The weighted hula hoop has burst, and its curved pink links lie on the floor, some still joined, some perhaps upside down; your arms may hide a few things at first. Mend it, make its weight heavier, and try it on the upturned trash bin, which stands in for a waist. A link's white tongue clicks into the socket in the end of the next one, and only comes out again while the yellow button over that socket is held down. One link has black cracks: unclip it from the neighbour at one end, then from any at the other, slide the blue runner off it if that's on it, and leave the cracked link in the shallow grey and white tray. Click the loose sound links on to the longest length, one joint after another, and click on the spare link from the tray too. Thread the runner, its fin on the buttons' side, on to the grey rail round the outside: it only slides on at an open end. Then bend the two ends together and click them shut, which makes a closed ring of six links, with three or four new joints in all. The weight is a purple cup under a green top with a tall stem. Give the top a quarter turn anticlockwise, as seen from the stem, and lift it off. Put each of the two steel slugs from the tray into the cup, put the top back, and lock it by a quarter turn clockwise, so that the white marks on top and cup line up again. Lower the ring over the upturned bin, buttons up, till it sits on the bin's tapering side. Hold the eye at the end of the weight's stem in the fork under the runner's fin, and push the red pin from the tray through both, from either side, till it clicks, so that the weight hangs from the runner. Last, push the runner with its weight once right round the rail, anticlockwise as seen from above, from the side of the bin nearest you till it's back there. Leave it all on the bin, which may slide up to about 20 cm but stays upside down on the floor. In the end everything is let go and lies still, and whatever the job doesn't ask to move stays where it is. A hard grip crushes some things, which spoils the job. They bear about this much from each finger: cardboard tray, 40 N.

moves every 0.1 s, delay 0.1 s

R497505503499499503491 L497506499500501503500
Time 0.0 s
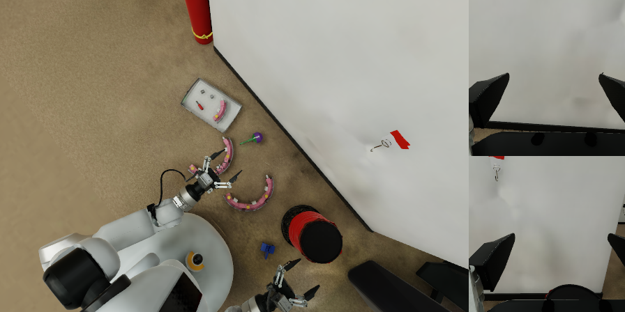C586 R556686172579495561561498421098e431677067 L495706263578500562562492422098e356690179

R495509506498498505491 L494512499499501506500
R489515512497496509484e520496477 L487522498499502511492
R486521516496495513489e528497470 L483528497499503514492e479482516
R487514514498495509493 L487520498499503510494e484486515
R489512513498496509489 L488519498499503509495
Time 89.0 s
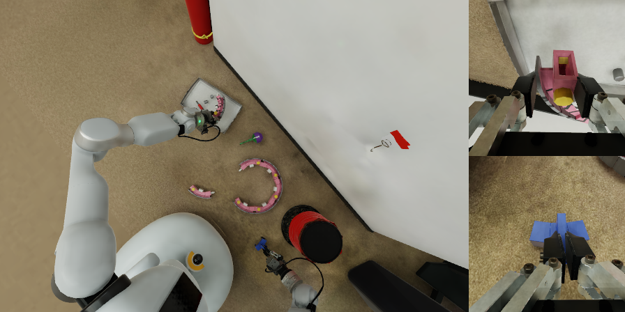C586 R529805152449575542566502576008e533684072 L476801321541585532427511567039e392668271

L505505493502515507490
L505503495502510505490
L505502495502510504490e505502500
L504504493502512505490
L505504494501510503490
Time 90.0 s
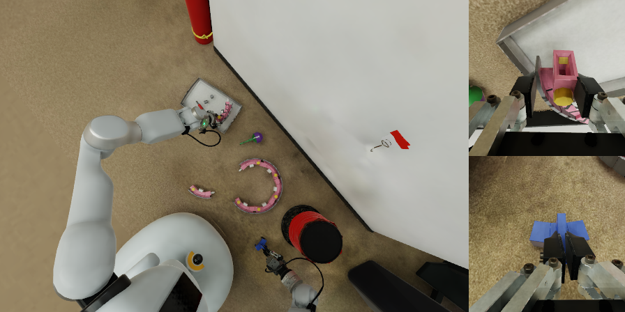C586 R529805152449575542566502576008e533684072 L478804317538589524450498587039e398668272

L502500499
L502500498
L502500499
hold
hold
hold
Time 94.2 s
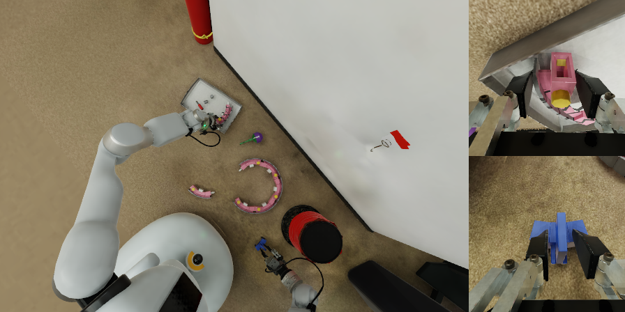C586 R529805152449575542566502576030e533683072 L477816317538590523451499587047e406676269

hold
hold
R504495497 L499499500500500500505
R507489494 L500500500500500500505
R511482491498500498500 L496492500
R512479491496500495500 L492485498
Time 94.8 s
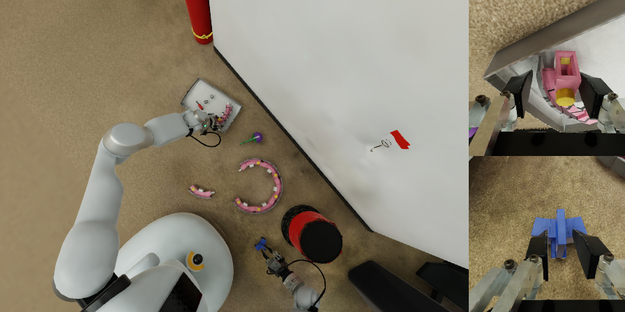C586 R531803150450576541566502575030e534681070 L478816316538590522452499588051e405675269

R506481497494499492500 L491475494
R499486502493499490500 L492469488
R493489506495499493500 L497473488
R492491504493499492500 L508479480499502501507
R494493503490499489500 L516482472499503502507
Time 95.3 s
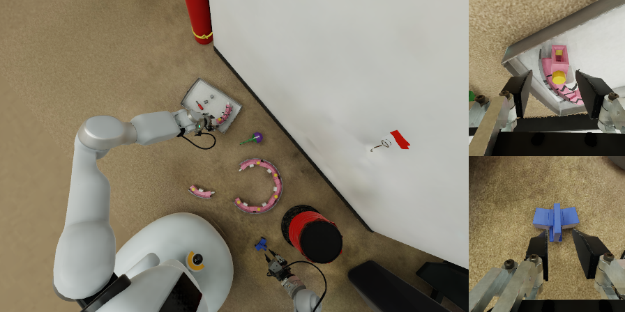C586 R534797149462587531567502575030e536672064 L472805313537590523452497587052e395666272

R492492506494498492500 L517486476498503500505
R492492507496498494500 L517494478498503502505
R497494502494500492500 L519498478499503503500
R495492505493499491500 L529499469499504502500
R495494505496499495500 L520500477499503502500
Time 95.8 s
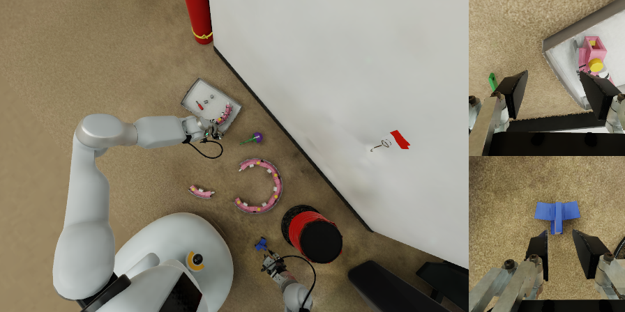C586 R532795149479597516566502575030e537671063 L482801300533592519457497590061e396665273

R495494507497499495500 L519499479499503502505
R498495502494500493500 L520500477499503503505
R493493506494499493500 L527500468498504503500
R496495505496499495500 L519499478498503502500
R496496505498499497500 L518499480499503502500
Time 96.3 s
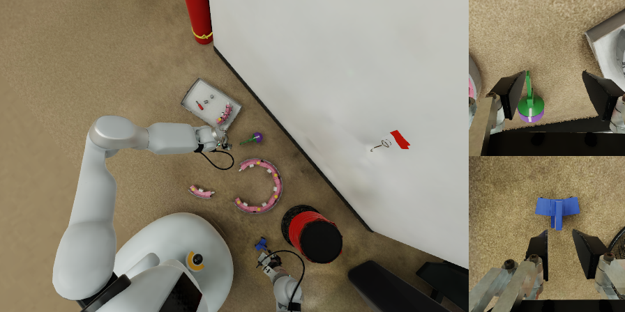C586 R531793151489599507566501575030e537673065 L491800288529594515463497593066e403668273

R499497502498500497500e496507501 L519500477499503503500
R497497503498500497500e495508502 L528500467498504502500
R497498502 L519499479499503501500
R498499501 L517499481499503502500
L519500478499503503500
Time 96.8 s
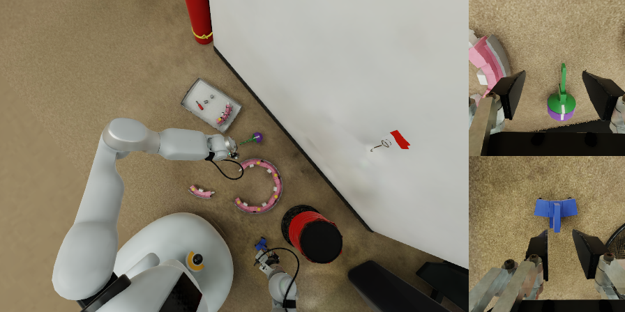C586 R530792151494600505566501575030e536675066 L499801278526596513467496594066e410671272

L528499469498504503500e531502499
L518499481499502502500e525496502
L515499487500502501500
Re494505499 L512501486499502502500
Re493506499 L516500481498503502500
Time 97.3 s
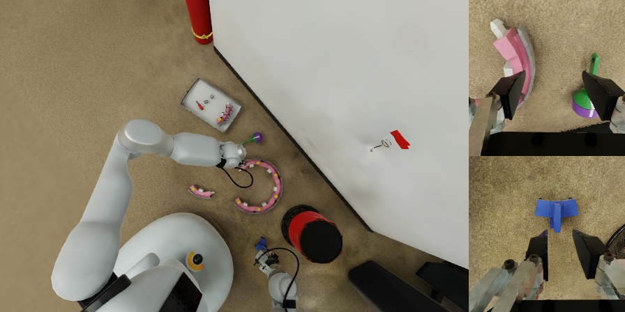C586 R531793151494600504566501575030e536675065 L508801267521597509472498596066e422671272

R499500502 L513499487e522494501
L509500491500501501500e520491502
L506500495
L506500494500501501500
L505500494
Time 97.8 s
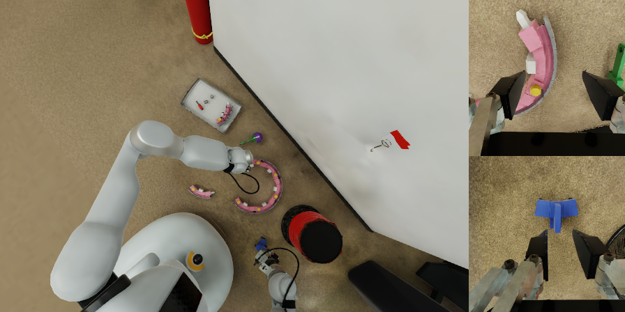C586 R530792151494600505566501575030e534676065 L513801262519598507475498597066e430670272

L506500494500501501500e515492501
Re493506499 L506500494e517490502
Re492506498 L507499496
L504500496500501500500
L502501498
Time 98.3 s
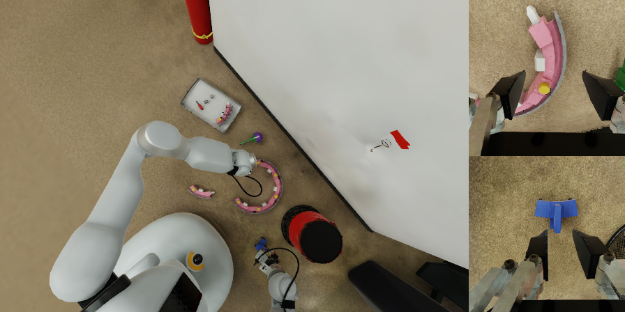C586 R530792151493600505566501575030e533677064 L515801259519598507476498597066e434668272

Le506495501
Le505495501
L502499499
L501500499
L500500499
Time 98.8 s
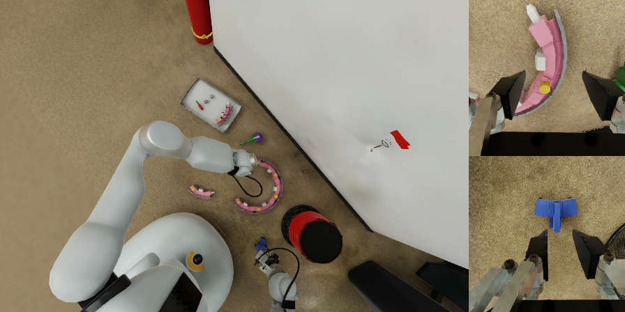C586 R530792151494600505566501575030e532677065 L515801259519598507476498597066e436667272

hold
hold
R499505500 L501505499
R498510500 L502510499
R497519500 L502520500499500501500
R497523500 L501525501e518508490
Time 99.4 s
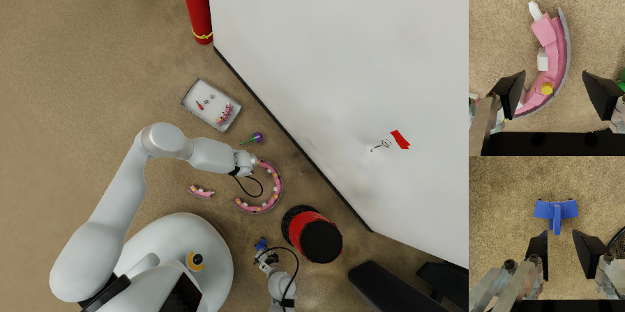C586 R530796152494600505566500575030e531679065 L517804258519598505477499597066e438668270

R497518499 L501519504e516504493
R499514498e491511504 L501515505
R499512500e490511503 L503513505
R498511499 L501514502
R500509500 L500512501
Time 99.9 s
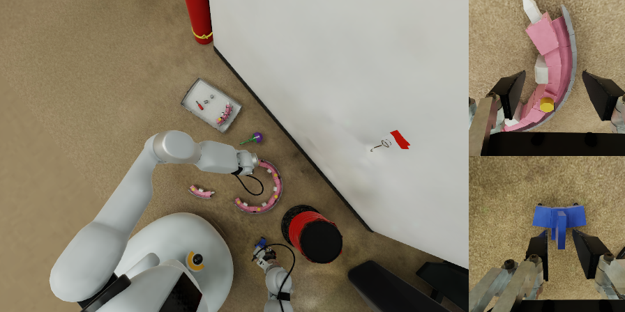C586 R529803152493600505566501575030e528684067 L518812259518598505476499597066e444671267

R501507500 L500508502
R500505500 L500507502e508499497
R500505500 L500507501e509499497
R500505501 L502507502
R500504501 L502505503
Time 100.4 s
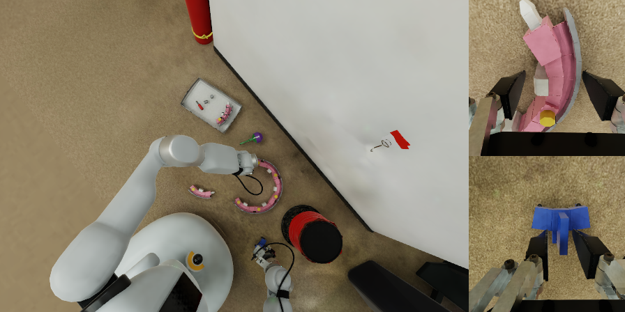C586 R529807152493600504566501575030e526686068 L518817259518598505476499597066e447673264

R500502501500499500480e495505501 L500504502500499500477
R501501501500499500480e494504500 L499504501500500500477
R500500500500501500476 L500502500500500500461
R500500499500501500486 L500501500500500500473
R500500500500500500493 L500501500500500500474
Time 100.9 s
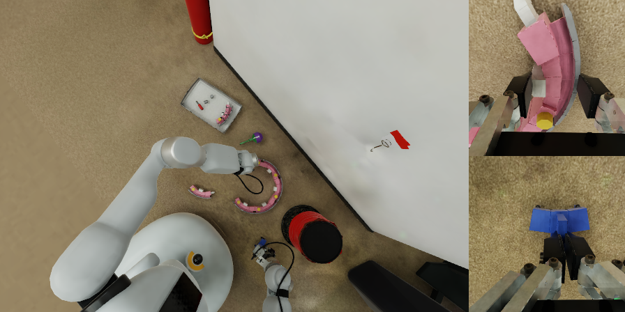C586 R529807152493600504566501575008e525687069 L518818259518598505476499597047e447674263

R500500500500500500493 L500501500500500500474
R500500500500500500493 L500501500501500500474
hold
hold
hold
hold
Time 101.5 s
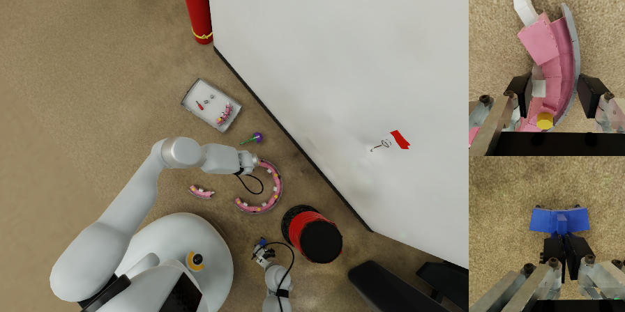C586 R529807152493600504566501575008e527686069 L518818259518598506476499597047e448674263

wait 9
Re513493503
Re525486507
Re530483510
Re531481512
R502500498e534479514
R503500497e535477517
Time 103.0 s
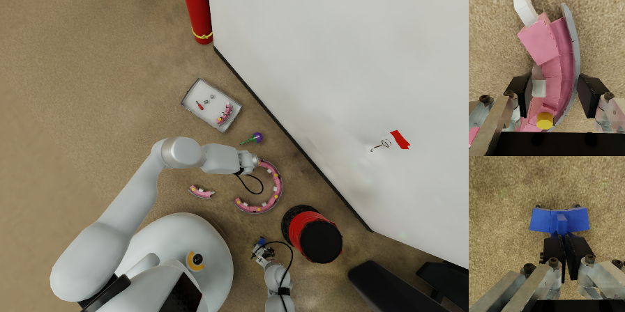C586 R527807153493600505565501576008e537681073 L518818259518598506476499597047e448674263

R505500494e536475519
R506500493e536473522
R506500492e536472524
R505500492e536471528
R506500492e537470532
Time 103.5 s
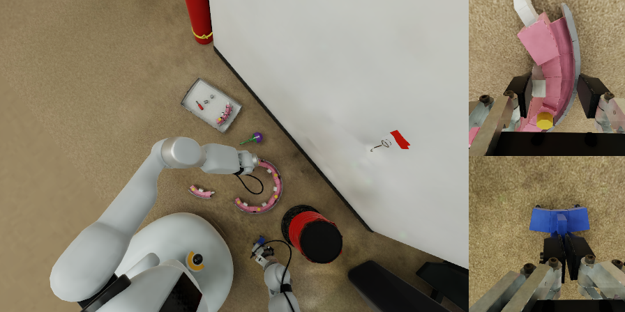C586 R527807154492600505565501576008e548673080 L518818259518598506476499597047e448674263

R506500492e536469536
R508500491e536468540
R510500488498501498493e535466543
R512500486497502498493e533465546
R515500483497502497493e531464549
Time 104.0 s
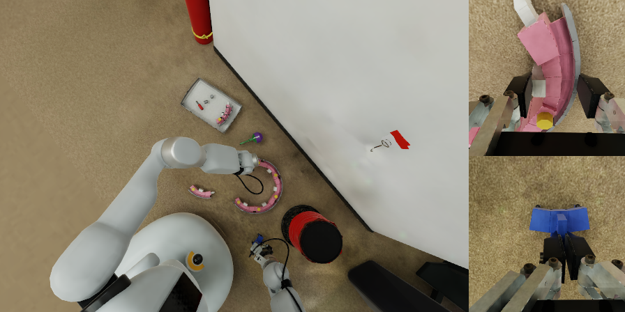C586 R524807157490599507564501577008e557667091 L518818259518598506476499597046e448674263

R518500481496502496493e529463551
R522500479496503496493e527463553
R523500477496503496493
R527500474495503495493
R526500476496504495493e513477523
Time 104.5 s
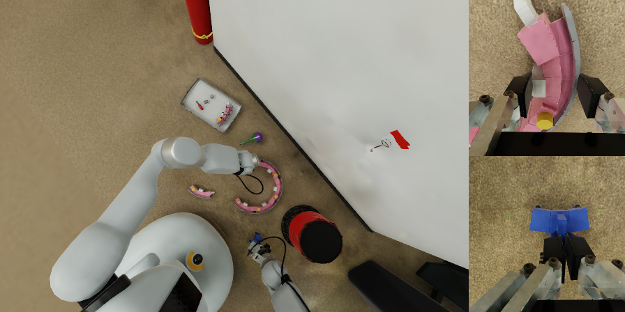C586 R522807158489599507563501578008e563662102 L518818259518598506476499597046e448674263

R525500478496504495493e512478523
R526500477496503495493
R526500477496504495493
R526500477496504495493
R526500477496504495493
